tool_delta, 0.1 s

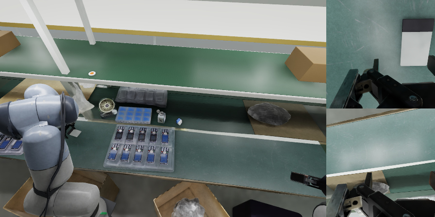R 541 591 175, 17 88 44, -95 2 31, 88. L -652 938 589, 0 100 0, 26 0 96, 77. Camera 987, 1 75 67, 100 -2 0

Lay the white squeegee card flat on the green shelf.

L511525517500500499500
